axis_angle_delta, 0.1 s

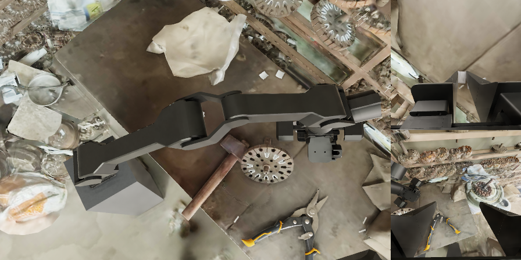R 351 -237 276, 75 -3 -66, -2 -100 2, 86. L 522 30 17, 29 -10 -95, -78 55 -30, 14. Camera 148 3 749, 15 25 -96, 86 -51 0

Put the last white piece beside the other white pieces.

right position: 0.0 0.0 0.0; gripper: 8.6
left gripper: 1.1
